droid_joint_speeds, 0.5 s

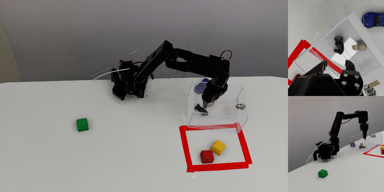R joints -62 27 -27 91 64, 109 217 74, -1 -3 -100, -54 84 -2, 32. Camera 528 -120 730, -58 18 -79, 22 97 6

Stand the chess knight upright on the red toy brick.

[-0.04, 0.16, 0.03, -0.05, 0.07, 0.71]
